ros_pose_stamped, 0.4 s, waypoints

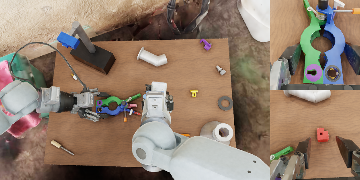R 360 -182 149, 61 -2 -79, -4 -100 0, 42. L 318 -20 113, 6 -76 -64, -100 -8 0, 63. Camera 147 -199 967, 26 11 -96, 3 -99 -11
right_pose: {position: {x: 0.3597, y: -0.1818, z: 0.1495}, orientation: {x: 0.947, y: -0.020, z: 0.321, w: 0.006}}
right_gripper: {position: 0.0424}
left_pose: {position: {x: 0.3184, y: -0.0195, z: 0.1128}, orientation: {x: 0.666, y: -0.615, z: 0.309, w: 0.287}}
left_gripper: {position: 0.0633}

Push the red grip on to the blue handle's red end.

right_pose: {position: {x: 0.3672, y: -0.1828, z: 0.1341}, orientation: {x: 0.947, y: -0.020, z: 0.322, w: 0.006}}
right_gripper: {position: 0.0342}
left_pose: {position: {x: 0.3181, y: -0.0196, z: 0.1128}, orientation: {x: 0.666, y: -0.614, z: 0.307, w: 0.290}}
left_gripper: {position: 0.0491}
